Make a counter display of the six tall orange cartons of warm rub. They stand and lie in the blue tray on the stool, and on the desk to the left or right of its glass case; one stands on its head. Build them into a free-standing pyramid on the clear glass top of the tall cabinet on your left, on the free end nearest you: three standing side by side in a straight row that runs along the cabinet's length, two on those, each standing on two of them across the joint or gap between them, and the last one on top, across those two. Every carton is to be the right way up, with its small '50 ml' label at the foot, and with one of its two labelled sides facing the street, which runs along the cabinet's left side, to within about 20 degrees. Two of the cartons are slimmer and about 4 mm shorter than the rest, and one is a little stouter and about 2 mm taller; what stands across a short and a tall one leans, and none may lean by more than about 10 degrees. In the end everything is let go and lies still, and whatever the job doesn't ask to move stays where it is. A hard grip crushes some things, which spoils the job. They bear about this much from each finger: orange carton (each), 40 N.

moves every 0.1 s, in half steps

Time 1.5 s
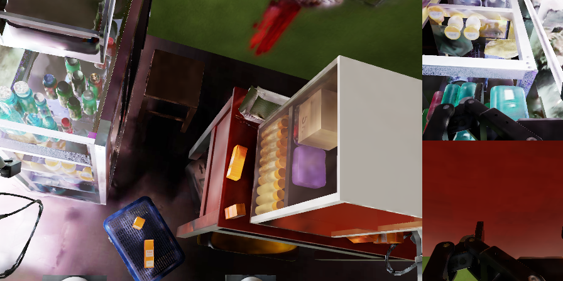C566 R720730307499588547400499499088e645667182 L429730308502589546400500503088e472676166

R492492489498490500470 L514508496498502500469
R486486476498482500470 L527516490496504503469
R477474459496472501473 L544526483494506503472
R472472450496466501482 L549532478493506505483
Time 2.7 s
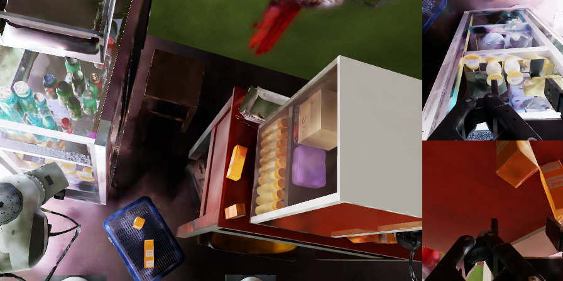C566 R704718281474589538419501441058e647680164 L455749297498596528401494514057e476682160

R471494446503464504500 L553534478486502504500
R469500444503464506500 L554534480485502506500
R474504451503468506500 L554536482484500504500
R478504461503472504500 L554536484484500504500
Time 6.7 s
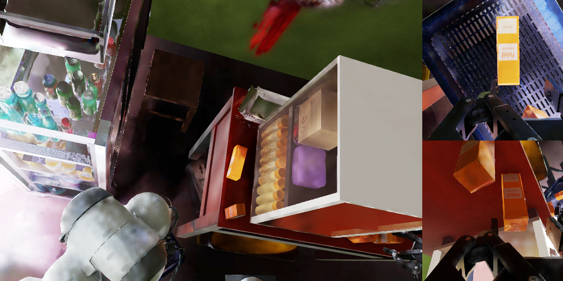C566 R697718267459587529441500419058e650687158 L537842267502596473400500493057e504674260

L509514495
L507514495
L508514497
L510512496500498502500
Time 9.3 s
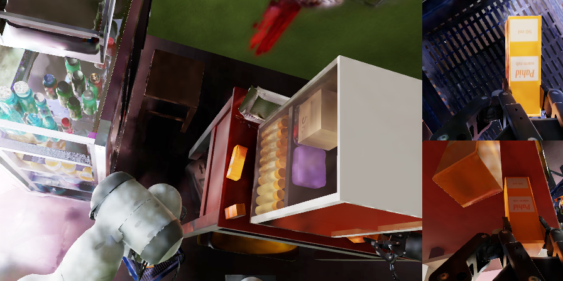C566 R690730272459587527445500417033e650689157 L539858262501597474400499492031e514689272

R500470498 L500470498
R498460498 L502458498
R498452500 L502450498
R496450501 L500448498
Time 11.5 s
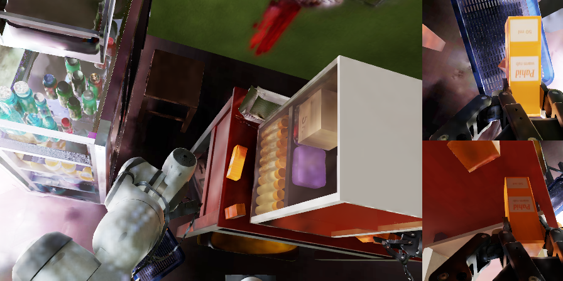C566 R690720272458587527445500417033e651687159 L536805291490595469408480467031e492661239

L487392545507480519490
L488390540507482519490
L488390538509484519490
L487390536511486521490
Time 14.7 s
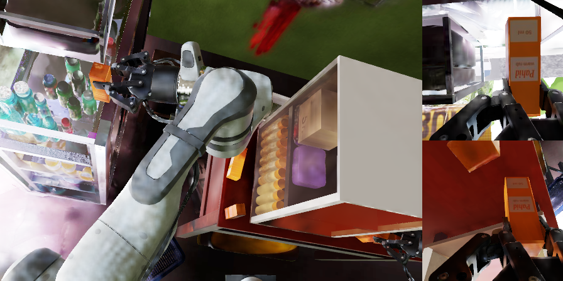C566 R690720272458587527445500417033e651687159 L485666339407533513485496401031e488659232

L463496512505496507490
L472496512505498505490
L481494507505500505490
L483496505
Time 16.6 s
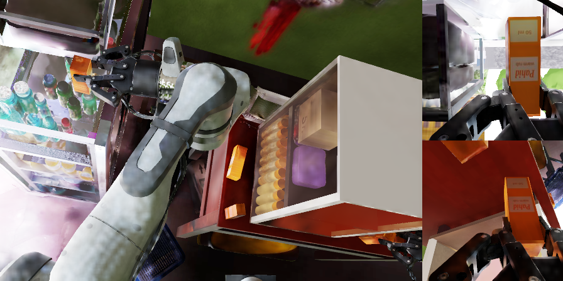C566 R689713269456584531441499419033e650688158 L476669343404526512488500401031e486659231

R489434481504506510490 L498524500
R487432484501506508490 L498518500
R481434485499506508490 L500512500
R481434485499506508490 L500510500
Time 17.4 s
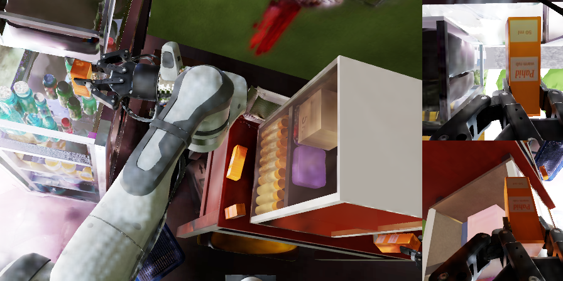C566 R682687263451580535434492425033e647685160 L476672343404527512488500401035e486659231

R472438486495504505490 L500506500500500498521
R470440486495504505490 L500502500500500498515
R467442485493502505490 L500500500500500498505
R467442483493502505490
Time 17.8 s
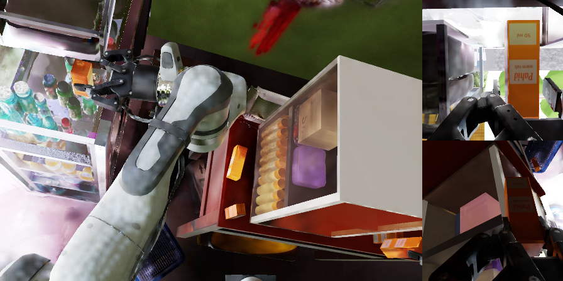C566 R676676260450580533432487427033e646682162 L476673343405528512488500401053e486659231

R465442485493504505490 L506496501
R463444485495504505490 L512496500
R461446484495502505490 L530488497
R459446486495502505490 L543482493
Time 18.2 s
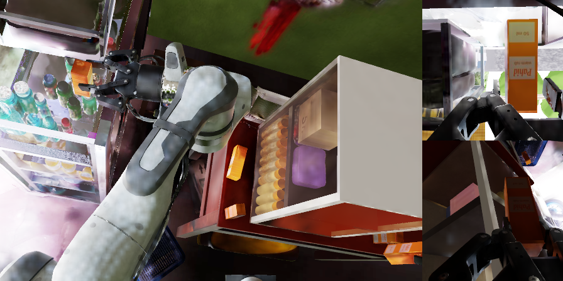C566 R667663256448579531431482430033e645679165 L480671342405528512487500401053e487659232

R458446488495502507490 L552472494
R458448490497502507490 L550468494
R454450491499500506490 L534468497489506496504
R452450493499500508490 L522470497480512489500
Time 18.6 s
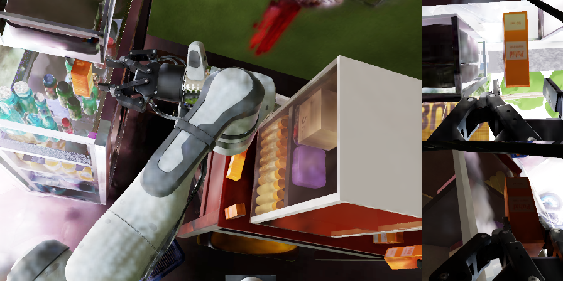C566 R658653254445577531431478431033e643677167 L488666341406531514484495401056e490660235

R451452497500498510490 L511468494477518481500
R452454501502498510490 L513466494475522480500
R446456506504498512490 L515468492475524484500
R445458509506496513490 L515470490477526485500
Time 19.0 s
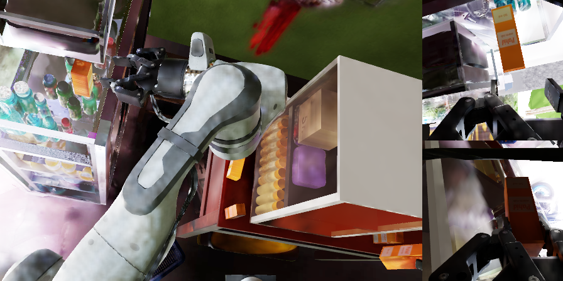C566 R647644255439572532434474430033e642676168 L491659340414545522467481408057e488659230

R445460511506496513490 L516472487480530487500
R445464511506496515490 L516470485482532489500
R441464513506494515490 L517474481482534491500
R443466513507494517490 L519480479485534492500
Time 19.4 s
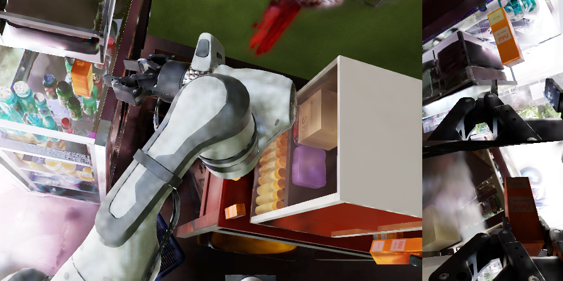C566 R636636257430564532439471426033e641676167 L495653336424556534444473422057e484658223

R442466515506496515490 L520480473487536496500
R440466515507496517490 L522478470490536498500
R440470515507496517490 L525482466492538499500
R440472517507496517490 L527484463492538499500
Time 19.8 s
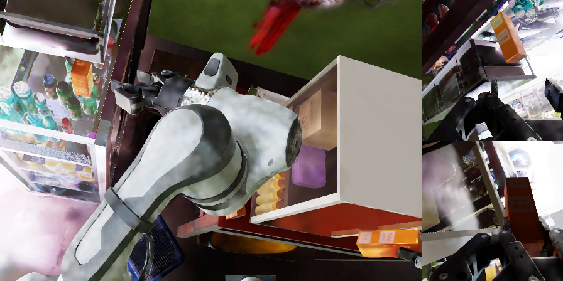C566 R623630260422554533445468423033e640677166 L501648330437560549425469442057e477658212

R440472517506498515490 L528484457492538501500
R438472516507498517490 L529484453494538503500
R438476518507500517490 L533486450496538503500
R439480522507500517490 L534488448496538503500
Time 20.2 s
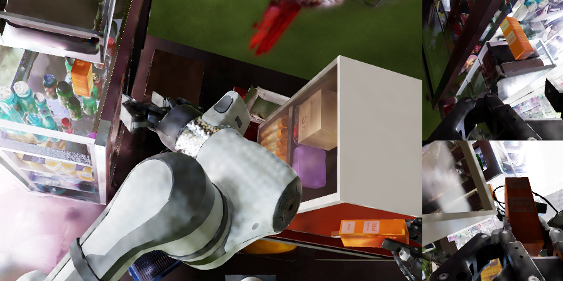C566 R612625263417545534449465421033e637679164 L507645321450561561414466463057e469659202

R439482524506502513490 L534486448496536503500
R439484524504504514490 L535486450496536503500
R439488526504506512490 L534488448496536503500
R437494526504508510490 L534486446498536502500
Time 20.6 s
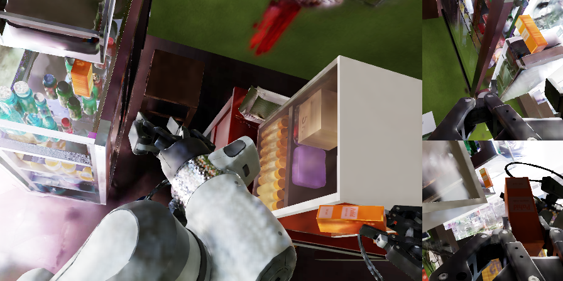C566 R599622267415536537450464421033e633681161 L515641310466562571408463488057e460663195

R438498528501510504490 L534486448496536503500
R439500528500510502490 L537486450496536501500
R439502528498510498490 L539484451494536499500
R441508527495510495490 L541482449496538501500
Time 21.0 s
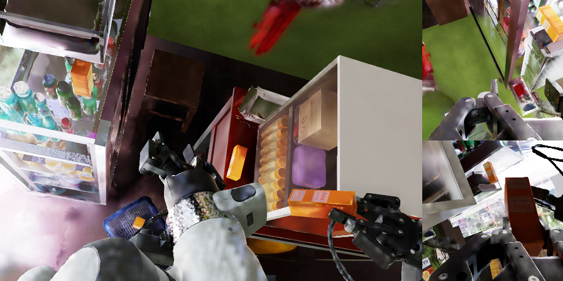C566 R586622273417536543445463425033e626683160 L523638299486564576408463514057e453666192

R439510526493508491490 L541484451496538501500
R441512525492508489490 L543484453496538499500
R443514525490506485490 L546486456494538499500
R445518525487506484490 L548484458496538501500
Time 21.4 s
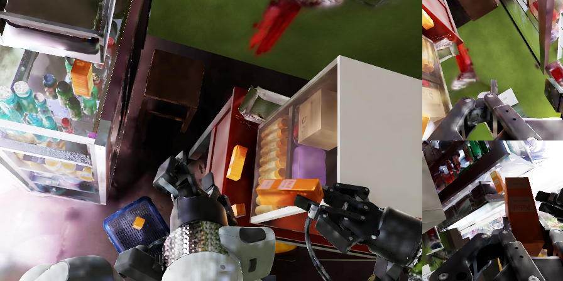C566 R574626278423545545438463431033e621681163 L532634289507566575416464540057e447668194

R455516523486504486490 L552486460498538500500
R463516522488502490490 L553486461500536498500
R481508511495500495490 L555486465502536498500
R494500503 L554486469504534497500
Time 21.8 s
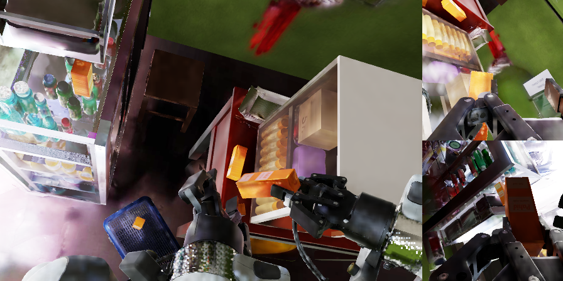C566 R565630282428554543433463435033e619677167 L545631280530565569432464563057e443668198

R506494499 L534492483504520497500
R504496499 L526494488504514497500
L530492487506516497500
L534492487504518497500
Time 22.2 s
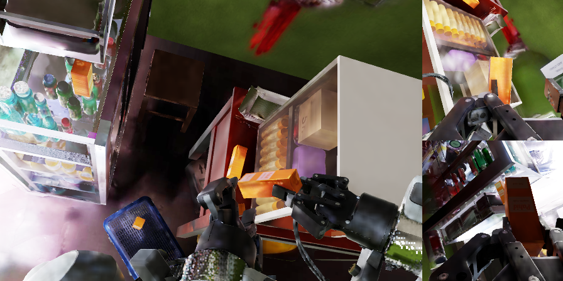C566 R566630282428554544433463435033e619678167 L551629277539563567438463570057e441668200

L525496492504514497500
L519494493504510497500
L517496493504508499500
L516496496502508500500
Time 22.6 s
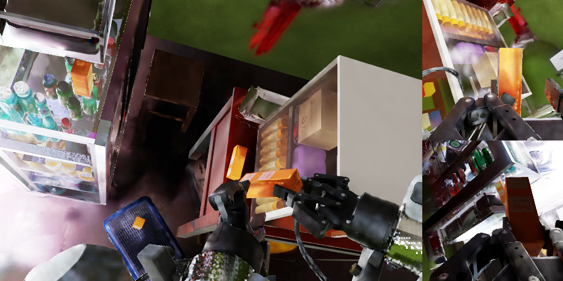C566 R566629282428554543433463435033e619677167 L555628275545561566444462574057e440668201

L516494498502508498500
L516494500504508497500
L516496498504508499500
L510498496
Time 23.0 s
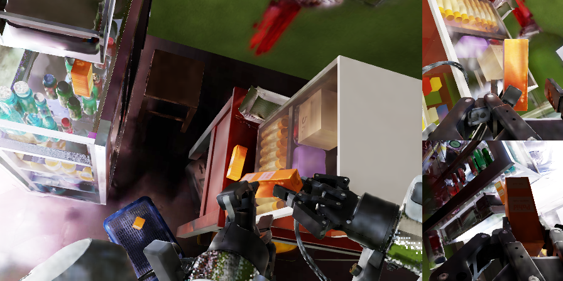C566 R566629282428554543433463435033e619677167 L558627275550559564447462576057e440668202

hold
hold
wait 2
L512508510
L522518523502500500500
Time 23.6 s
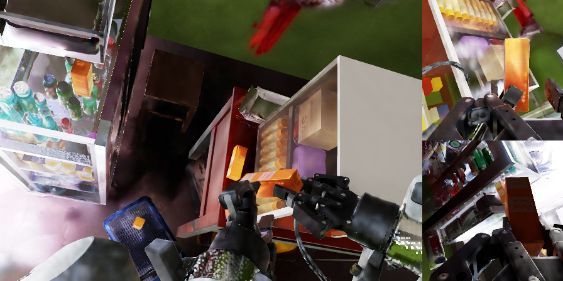C566 R566629282428554543434463435033e619677167 L560628276550559564448461576057e440668203

L530526534
L528528536504500501500
L521522529
L518520526
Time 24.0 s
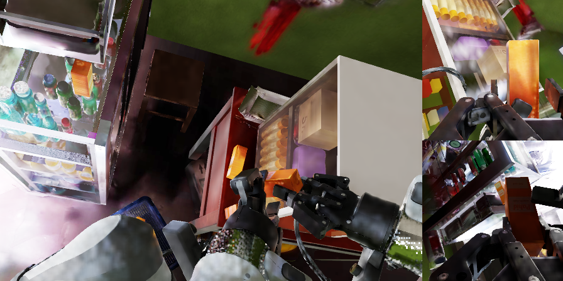C566 R566629282428554543434463435033e619677167 L565633281550558564449460576057e442667204

L511512519500498498488
L506508513500498498488
L503504506502500500460
L501502504502500500460
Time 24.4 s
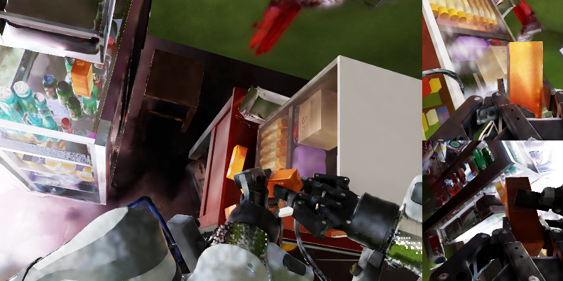C566 R566629282428554543433463435033e619677167 L566635284550558564448460576038e442667204

L500500502502498500460
L500500500500498500467
L500502500500498500468
L500502500500500500468
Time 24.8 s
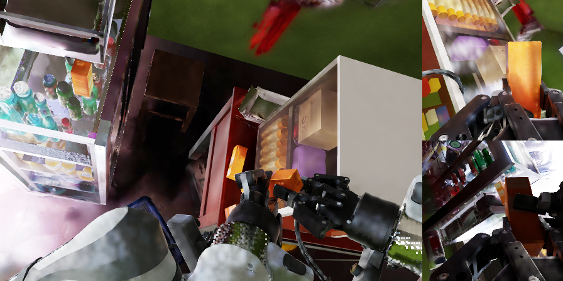C566 R566629282428554543433463435033e619677167 L566635284550558565448460576032e442667204

R498500500498500500525 L500502500500500500468
R498500500498500500525
R500500500500500500525
R500502500500500500517
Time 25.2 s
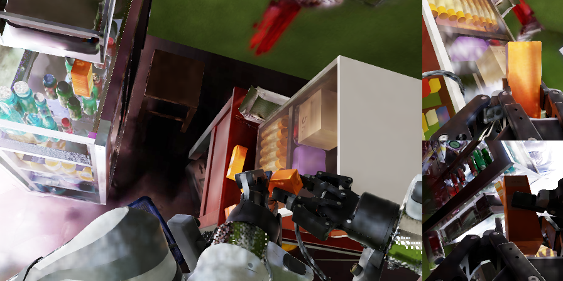C566 R566629282428554543434463435053e619677168 L567635284550558565448460576032e442667204

R502502500500500500508
hold
R507498495
R511494492
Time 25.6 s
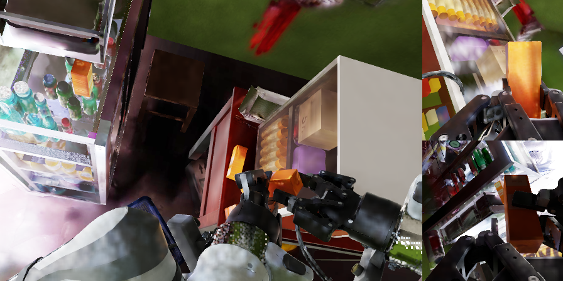C566 R566628281428554543434463435058e620677168 L567635284550558565448460576032e442667204

R524486484
R535480478
R543472475
R545470475
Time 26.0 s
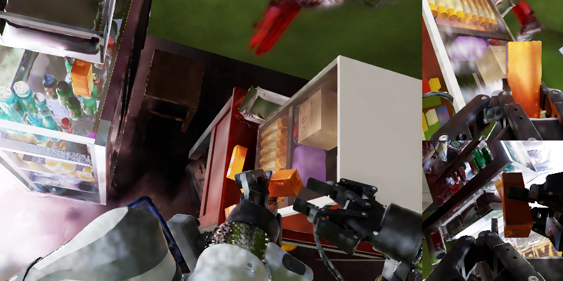C566 R573623277427553543434463435058e622676168 L566635284550558565448460576032e442667204

R526484486 L481506511502494498490
R507498495 L463514522501490494490
R496508503 L448520530503488491490
R500504502 L446524529502488490490
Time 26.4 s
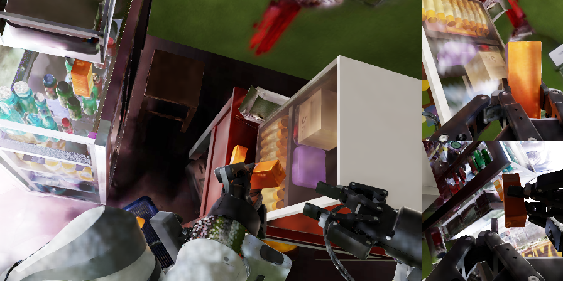C566 R575622276427554543434463435058e623676169 L559638288548555569441462571032e438670200

R502504502 L446524531502488490490
R502504500 L446524531504488489490
R502504500 L446524533504486489490
R502504500 L446526531502486490490
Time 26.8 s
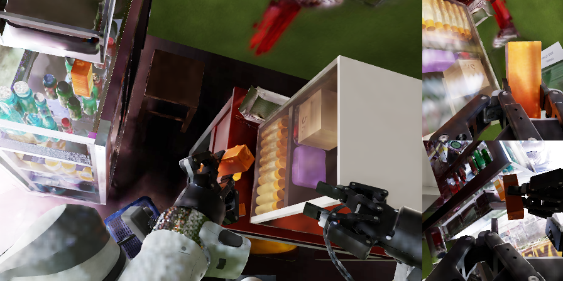C566 R575622276427554543434463435058e623676169 L548642294546550573433465565032e432676195

R502504500 L446524531503486491490
R502504500 L446520531503488491490
L446522531504488489490
L446524531504488489490
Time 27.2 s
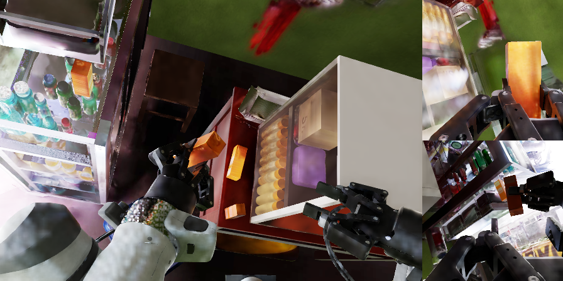C566 R575622276428554543434463435058e623676168 L536647301541545579424469557032e428682188

L444524533504486489490
L446522533502486490490
L448522530502488490490
L446524531502488490490
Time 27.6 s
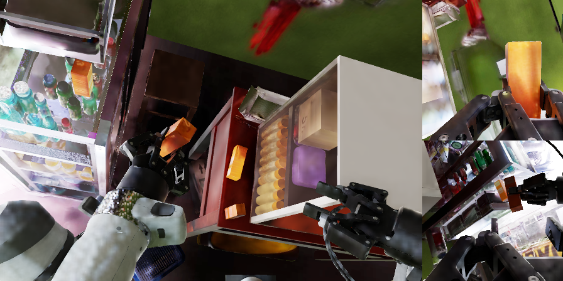C566 R575622276428554543434463435058e623676168 L526651307537542583417474550032e427686182

L446524529504488489490
L446522531505488491490
L446524531503488491490
L444524531502486490490
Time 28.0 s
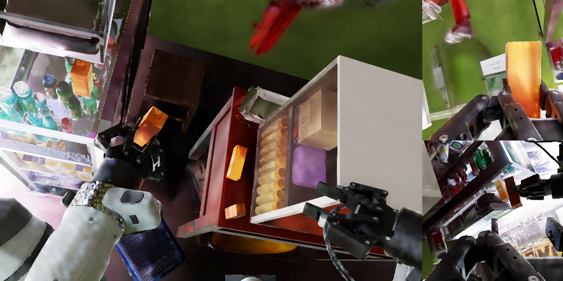C566 R575622276428554543434463435058e623676168 L512657313531537588411480540032e428691175

L446522531504486489490
L446524529504488489490
L446524529502488490490
L446524531502488490490
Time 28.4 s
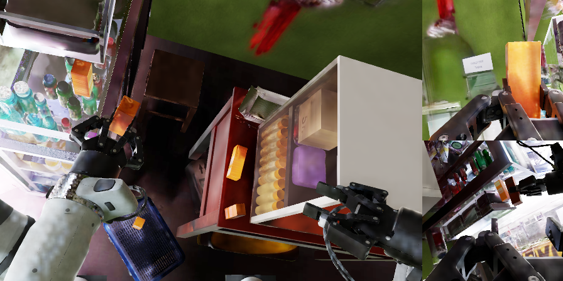C566 R575622276428554543434463435058e623676168 L501661319525533591406486531032e431693170

L446522531505488491490
L446522531505488491490
L444522533502488490490
L448522532502488490490
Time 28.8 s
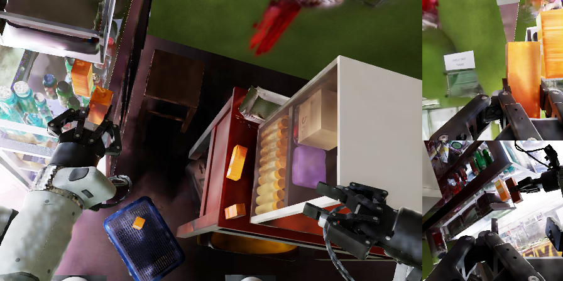C566 R575622276428554543434463435058e623676168 L489666325519529594403493522032e435693166

L471514521501492494490
L476512516501494496490
L474510516501494496490
L469512519501494496490
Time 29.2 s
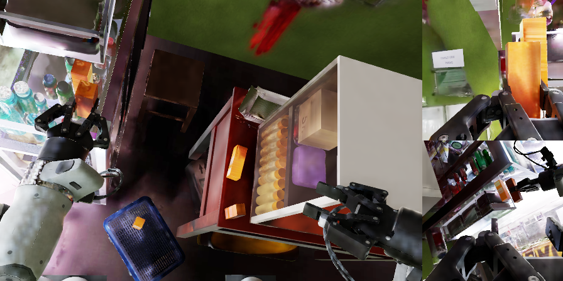C566 R575622276428554543434463435058e623676168 L483669328516528595402496517032e438691165

L478512516501494496490
L484506513501496496490
L485506510502496498490
L487508510
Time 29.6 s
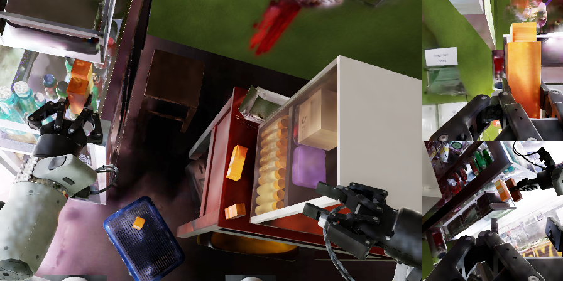C566 R575622276428554543434463435058e623676168 L480670330514526595401498515032e441690165

L487506508500496498490
L487504510
L489506510500498498490
L493504507
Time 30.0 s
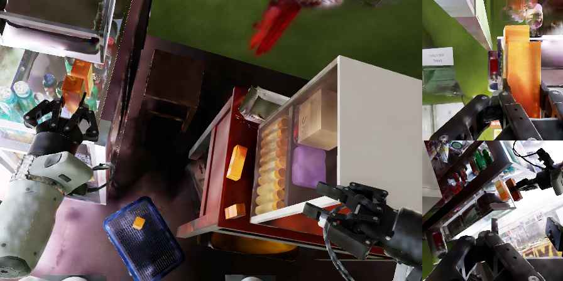C566 R575622276428554543434463435058e623676168 L477671331512526596401500513032e442689165

L497502505
hold
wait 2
R483496484505502491500 L504508512
R467492467509502482500 L505516519
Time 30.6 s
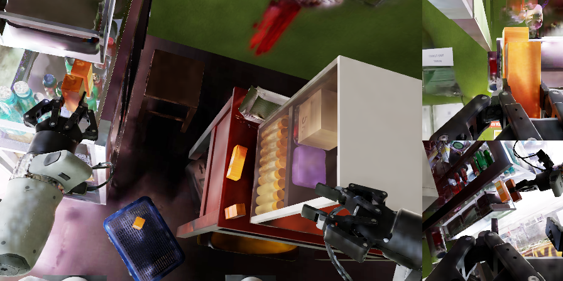C566 R573622274430556544432467434058e622676168 L477672333512527596401500513032e442688166

R452488453512504476500 L505522519
R452490453510506474500 L500520512
R457492460509504478500 L499516504
R457490456511504478500 L499514504
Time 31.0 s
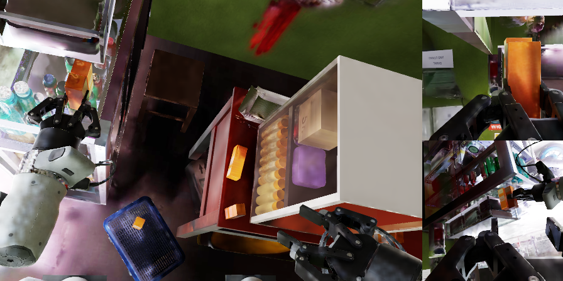C566 R564620264442563551426485434058e618678167 L478676335512526596401500513032e445685167

R456492452513504478500 L500512502
R456494452513506478500 L498510500
R456496454513508480500 L498508500
R458498454513506478500 L498506500
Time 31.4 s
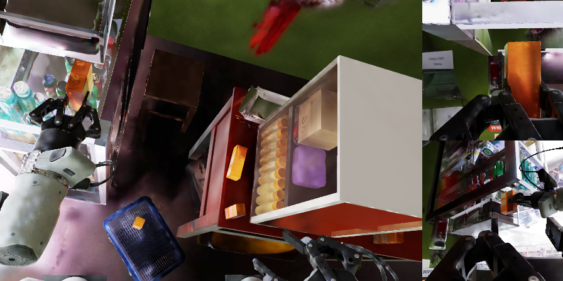C566 R556620256452566558423501436058e614680166 L478678335512526596401500513032e446684167

R456498452513506480500 L500506500
R458498450515508481500 L500504500
R458500450515510481500
R458502450515510479500 L498504500
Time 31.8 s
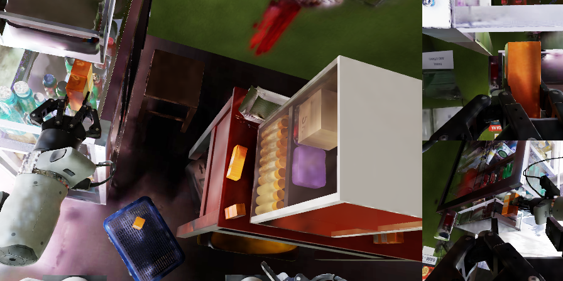C566 R545621244467565569422522442058e608683165 L478678335513526596401500513032e446684167

R456504452515510481500 L498504500498498500522
R456506454516510483500 L498504500498498500522
R458508450516512483500 L498504500498498500522
R456512452516514483500 L500500498500500500514
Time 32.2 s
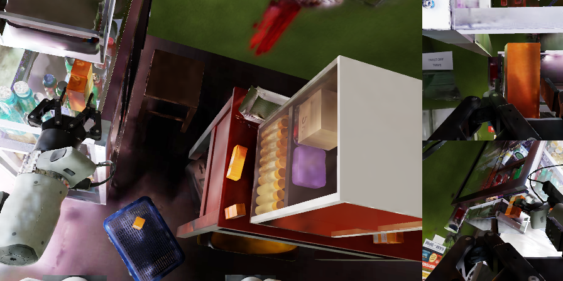C566 R536623234482560578422539452058e601687165 L478678335512527596401500513051e446684167

R453516459516514485500 L500500498500500500505e494504501
R453520461516514487500
R454530467514516488500
R454536475512518488500
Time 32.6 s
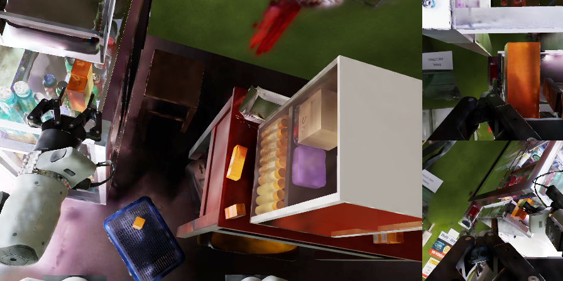C566 R527628227494553585422550463058e594691166 L478678335512527596401500513054e446684167

R455536485510518488500
R459542496509518491500 L499500494
R462548506503516493500 L498498490
R465548511501514496500 L498498488
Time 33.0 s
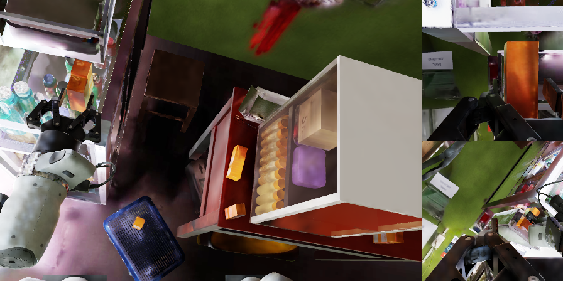C566 R517639227511548587422558478058e584696169 L477678334512527596401500513054e445686166

R470548517499512496500 L499494480
R475552520497512496500 L498490474
R475554524495512497500 L497488468
R478554528493510497500 L497486466
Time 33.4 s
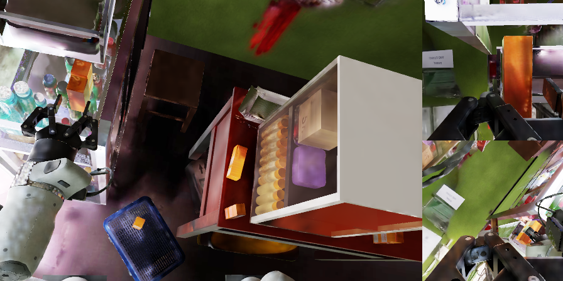C566 R513649232520549585422560483058e579699172 L477676330512526596401500513054e442691163

R480556527492508499500 L499484466
R484554527492506499500 L499482466
R486556526492506499500 L501492480
R486558528490506502500 L503500493
